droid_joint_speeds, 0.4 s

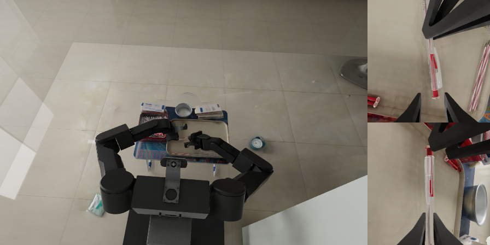R joints -40 35 66 -96 11 30 18, 448 -54 50, 49 60 -62, 67 19 72, 8. L joints 55 -27 -75 87 58 -20 -64, 433 26 69, 8 -37 -92, -98 -22 0, 26. Camera -180 -43 1248, 52 2 -85, 7 -100 1

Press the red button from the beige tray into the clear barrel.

[0.00, 0.00, 0.00, -0.01, -0.02, 0.01, 0.00, 0.96, -0.06, -0.37, 0.04, 0.32, 0.03, -0.09, 0.08, 0.74]
